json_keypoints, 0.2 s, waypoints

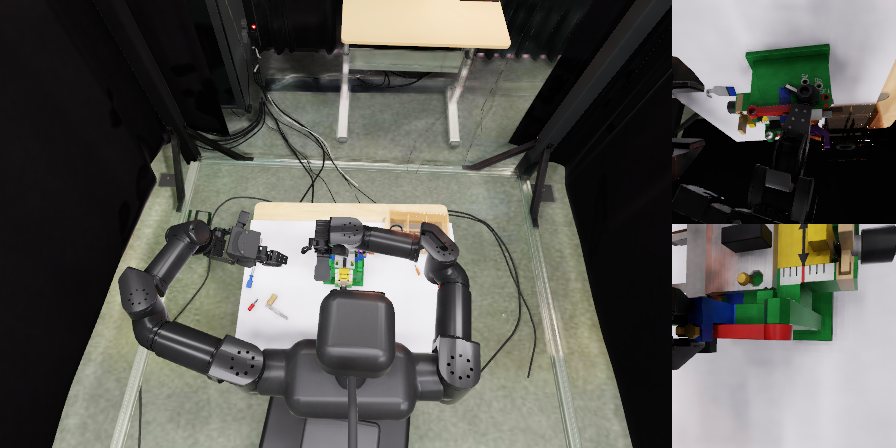R 444 77 128, 26 0 -97, 3 100 0, 9. L 365 222 185, -5 -90 -43, -9 -42 90, 36. Camera -88 36 1337, 46 1 -89, 3 -100 1
{"right": {"points": [412.7, 77.7, 243.5, 443.3, 62.9, 127.5, 444.1, 92.0, 127.7]}, "left": {"points": [370.8, 329.8, 236.6, 362.6, 209.7, 210.4, 367.3, 233.6, 159.8]}}

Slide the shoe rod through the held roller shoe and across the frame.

{"right": {"points": [412.8, 77.6, 243.5, 443.5, 67.4, 127.6, 444.0, 87.4, 127.7]}, "left": {"points": [364.8, 335.5, 233.1, 359.4, 217.4, 201.4, 364.0, 239.0, 157.7]}}
